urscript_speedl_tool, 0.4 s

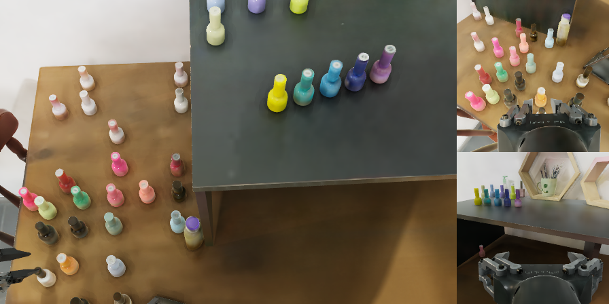R 445 688 226, -40 28 87, 91 -1 42, 102. L -342 873 241, 54 76 35, 54 0 -84, 33. Camera 986, 0 89 46, 100 0 0

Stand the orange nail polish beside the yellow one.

speedl(in_tool([0.000, 0.000, 0.000, 0.00, 0.00, 0.00]), a=5) # right
rq_move(0) # right
speedl(in_tool([-0.004, 0.004, 0.084, 0.00, 0.00, 0.00]), a=5) # left
rq_move(172) # left
